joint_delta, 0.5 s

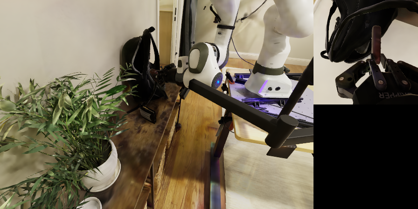R joints 14 27 21 -138 -110 102 130, 532 126 274, 81 -52 -27, 34 79 -51, 21. Camera 340 848 656, 20 -76 -62, -97 -26 0

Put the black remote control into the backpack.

R529573500641591363626479
